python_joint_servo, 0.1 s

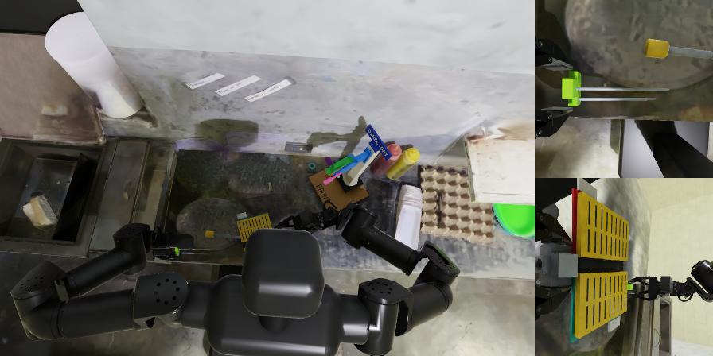R joints -27 -55 68 -115 -29 3 51, 229 -10 148, -34 84 -42, 94 34 -7, 48. L joints -72 104 -126 -133 0 29 -38, 169 386 49, 1 -13 -99, -100 -7 0, 46. Camera 37 29 1284, 34 2 -94, 8 -100 1
right.servo_j([-0.467, -0.960, 1.189, -2.005, -0.506, 0.059, 0.893])
right.gripper.move(0.048)
left.servo_j([-1.257, 1.810, -2.194, -2.323, -0.007, 0.503, -0.664])
left.gripper.move(0.046)

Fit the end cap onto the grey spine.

right.gripper.move(0.003)
left.servo_j([-1.257, 1.788, -2.213, -2.307, 0.010, 0.510, -0.635])
left.gripper.move(0.002)
